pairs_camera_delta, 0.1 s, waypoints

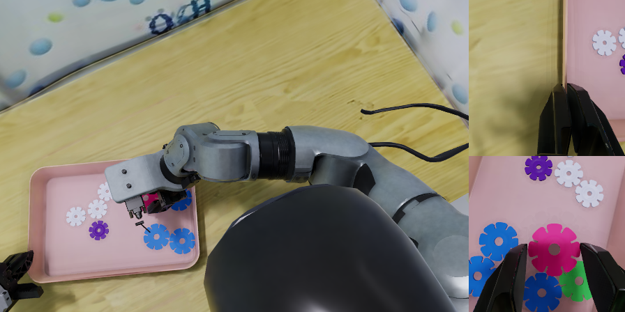R -134 61 671, -52 43 74, -35 -90 28, 40. L -313 151 653, 10 -34 93, 98 -14 -16, 3. Camera 713, 0 -28 -96

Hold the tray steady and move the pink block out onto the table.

R: position x=-3 y=-2 z=-4 rotation rx=+0.2 ry=-1.0 rz=+0.0 grip=-3 | L: position x=+0 y=+0 z=+0 rotation rx=-0.6 ry=-0.4 rz=-0.3 grip=-3
